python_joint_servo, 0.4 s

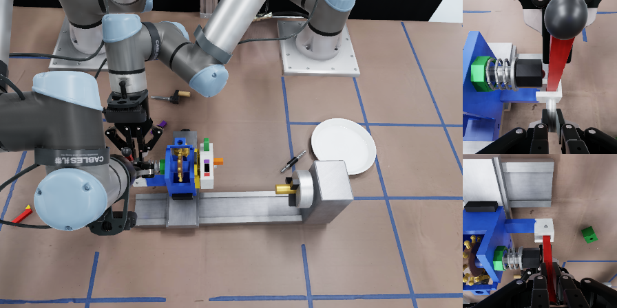R joints 97 -55 66 -68 -87 5, 545 -161 160, -57 -2 -82, 2 -100 1, 12. L joints -136 -125 -97 -23 115 -42, 493 -162 88, 57 2 -82, 3 -100 0, 12. Camera 869 17 792, -49 6 -87, 2 100 5
right.servo_j([1.694, -0.952, 1.157, -1.185, -1.526, 0.085])
right.gripper.move(0.012)
left.servo_j([-2.369, -2.177, -1.701, -0.396, 2.003, -0.736])
left.gripper.move(0.012)

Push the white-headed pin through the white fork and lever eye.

right.gripper.move(0.003)
left.servo_j([-2.365, -2.181, -1.693, -0.403, 1.999, -0.733])
left.gripper.move(0.003)
